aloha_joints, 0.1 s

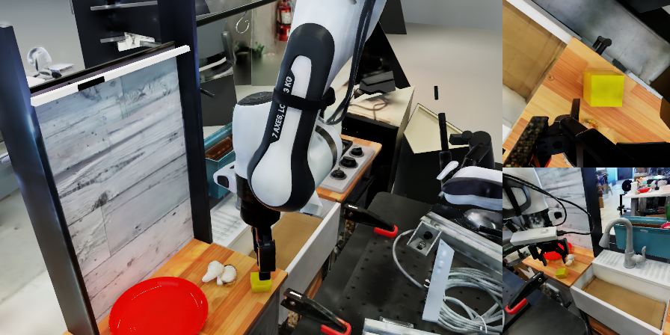R joints 4 40 -1 -132 1 170 -37, 478 15 74, -3 -1 -100, -63 78 1, 78. Camera 152 563 656, 47 -73 -50, -84 -54 0
[0.065, 0.696, -0.026, -2.311, 0.009, 2.975, -0.640, 0.89]

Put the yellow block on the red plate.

[0.035, 0.716, -0.008, -2.300, 0.006, 3.010, -0.670, 0.90]
